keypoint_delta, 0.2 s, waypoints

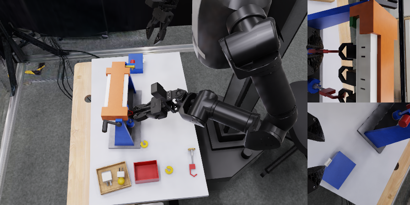R -13 1000 993, -38 86 -33, -65 0 76, 44. L -102 1040 591, -87 49 0, 0 1 100, 7. Camera 1192, 0 85 53, 100 0 0

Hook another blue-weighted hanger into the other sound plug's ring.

R500500500502500497497500503 L487499500499499493499499506
